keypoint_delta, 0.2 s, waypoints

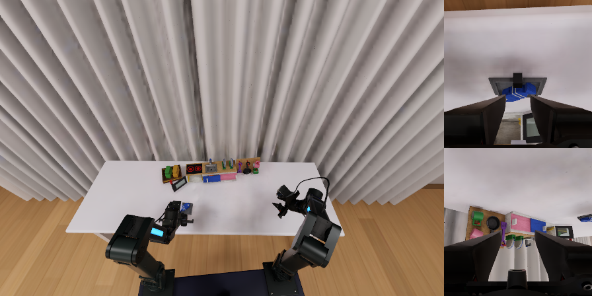R 278 863 426, -53 66 53, -71 0 -70, 42. L -229 965 391, 4 77 64, -100 0 6, 29. Camera 1016, 0 73 68, 100 0 0

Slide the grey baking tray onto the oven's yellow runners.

R500500500503500503497500497 L501503494503500501494500503
